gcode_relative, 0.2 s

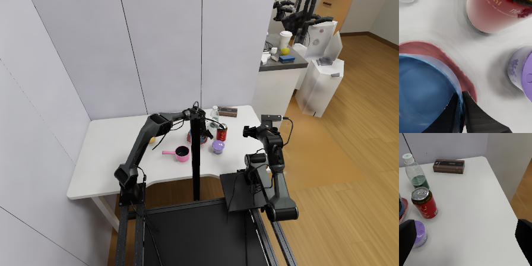R 114 -332 274, 86 -14 -50, -18 -98 -5, 106. L 307 -108 55, 13 -18 -98, -82 -57 0, 4. Camera -554 60 963, 70 -11 -70, -16 -99 0

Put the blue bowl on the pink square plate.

T2 G91 G1 X-0.2 Y-0.8 Z1.8 A0.2 B0.2 C-0.2 S30.4
